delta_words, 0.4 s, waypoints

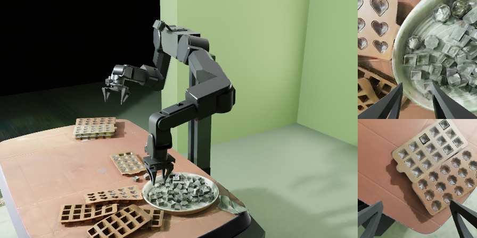R -344 659 2075, -20 89 -41, -90 0 44, 99. L -74 722 1321, -5 100 0, 88 4 48, 41. Base. Camera 810, 0 34 94, 100 0 0

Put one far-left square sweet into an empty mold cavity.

R right 0 tipaway 0 close 1 L right 7 down 39 near 17 tipnear 1 cw 4 tipright 3 close 2 B500500500
